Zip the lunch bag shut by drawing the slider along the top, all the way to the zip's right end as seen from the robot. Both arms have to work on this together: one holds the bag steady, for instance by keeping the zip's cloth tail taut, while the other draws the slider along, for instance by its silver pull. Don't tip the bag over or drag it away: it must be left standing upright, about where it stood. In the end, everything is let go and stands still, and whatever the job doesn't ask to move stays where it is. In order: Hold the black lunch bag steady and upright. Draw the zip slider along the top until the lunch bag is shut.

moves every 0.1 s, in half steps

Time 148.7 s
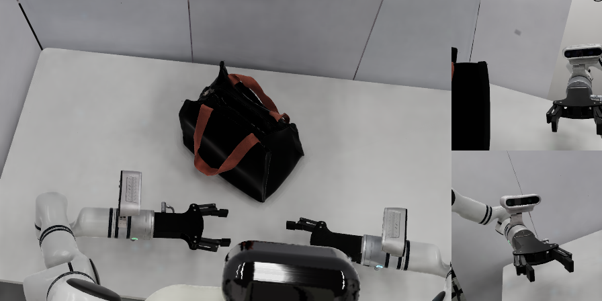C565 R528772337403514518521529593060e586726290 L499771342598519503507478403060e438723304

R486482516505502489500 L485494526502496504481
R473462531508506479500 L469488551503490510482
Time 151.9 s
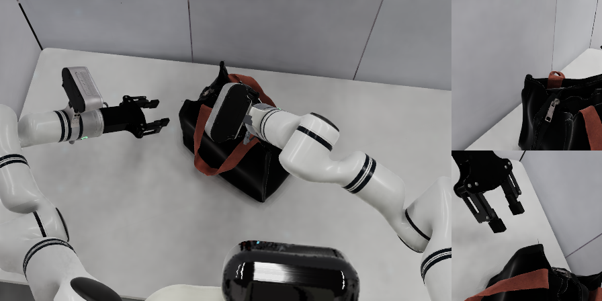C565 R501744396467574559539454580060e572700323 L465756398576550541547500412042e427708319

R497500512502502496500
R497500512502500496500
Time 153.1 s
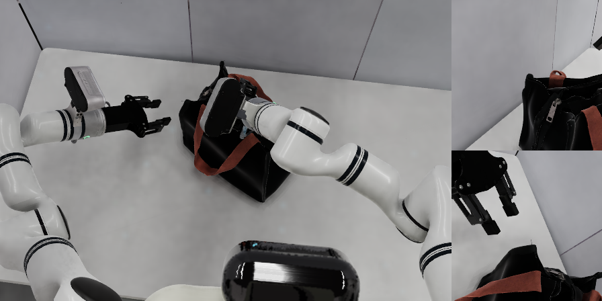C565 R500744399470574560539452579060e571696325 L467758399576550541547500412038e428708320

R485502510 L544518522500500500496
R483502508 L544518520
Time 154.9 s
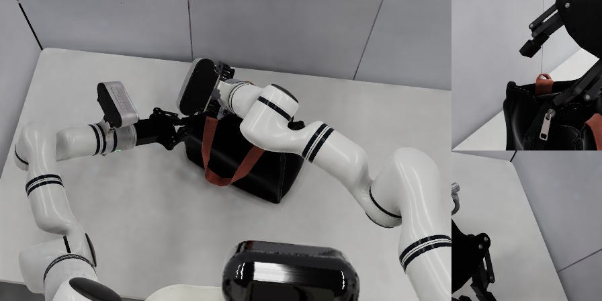C565 R490746410470574560538452579060e557686327 L480763394576550541547501412012e437719312

R486502503 L504504479
R492502501e494486503 L503504486
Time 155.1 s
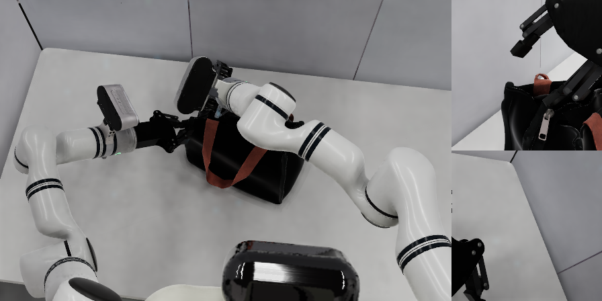C565 R489746410470574560538452579060e555685327 L480763393576550541547501412012e437719311

R492502501e496486502 L505504485
R495500507 L505502485
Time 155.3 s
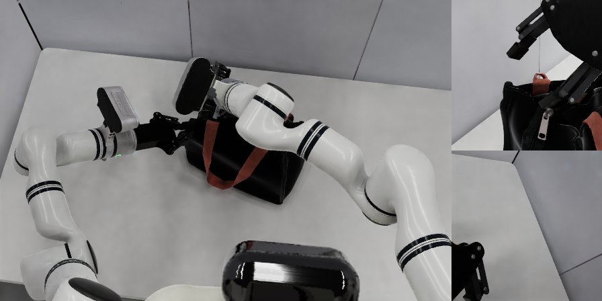C565 R488747410470574560538452579060e555683327 L480763392576550541547501412012e437720310

R495500507 L504502483
R492502503 L504504483
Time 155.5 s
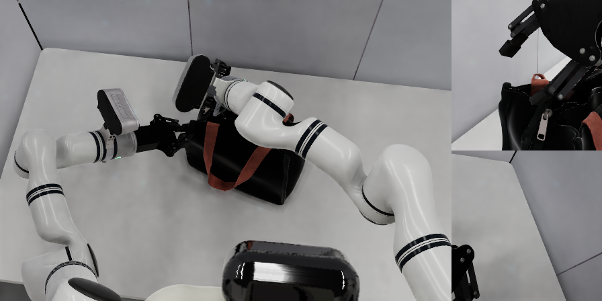C565 R488746411470574560538452579060e554683327 L480763391576550541547501412012e437721309

R492502499 L503504488
R494502497 L503502492498500498487
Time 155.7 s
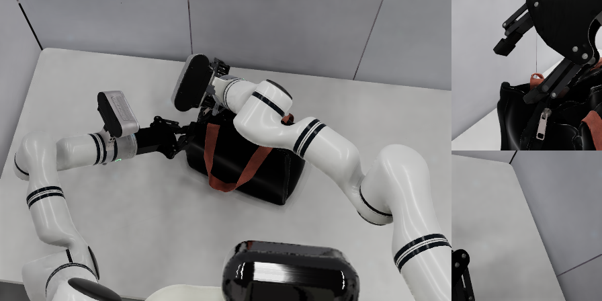C565 R488746412470574560538452579060e553683327 L480763390576550541547501412010e438721308

R496504496 L502502496498500498487
R496502496 L504502496498500500492
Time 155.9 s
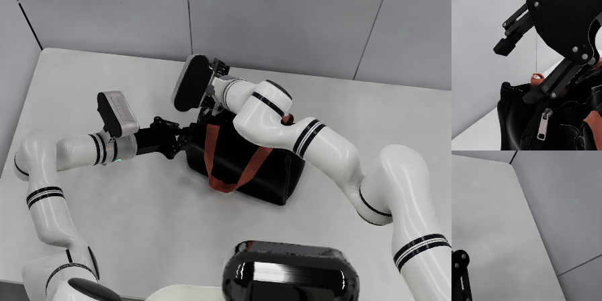C565 R488746411470574560538452579060e553683327 L480763390576550541547500412007e438721308

R498502496 L502502496500500500493
L502502496500502500493
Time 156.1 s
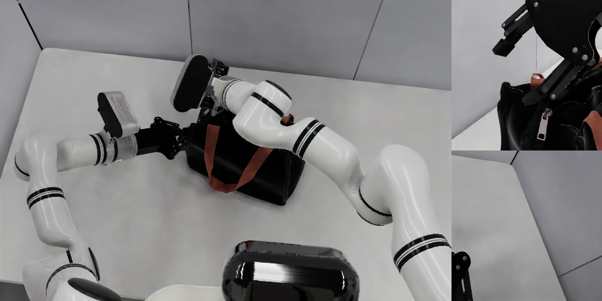C565 R487746411469574560538452579060e553683327 L480763390576550541547500412007e438721308

L502500498
hold
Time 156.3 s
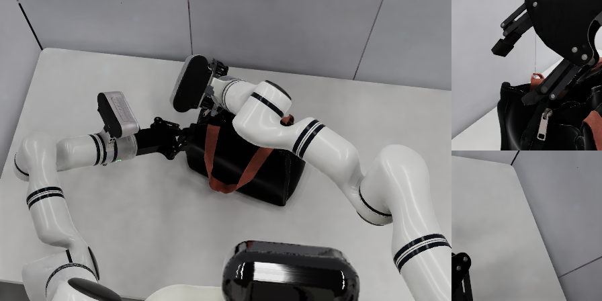C565 R487746411469574560538452579060e553683327 L480763390576550541547500412007e438721308

hold
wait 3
R506508501500506500500
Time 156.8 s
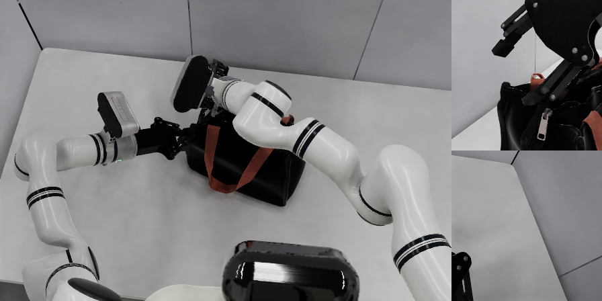C565 R487747411469574560538452579060e553683327 L481763390576550541547500412007e438721308

R514514501500510498500
R518520500500512496500
